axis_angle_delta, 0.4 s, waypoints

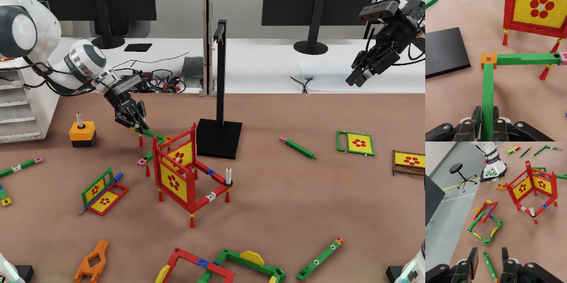R 313 -357 409, -41 66 -62, 90 18 -40, 30. L 570 233 90, -35 -61 -71, -87 49 2, 16. Camera -502 0 817, 81 -1 -59, 0 -100 1

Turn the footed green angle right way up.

right position: 0.0 0.0 0.0; rotation: -0.26 -0.48 0.84 0.1; gripper: 3.0
left position: 0.7 -0.4 -1.2; rotation: -0.71 -0.67 -0.20 1.2; gripper: 0.0
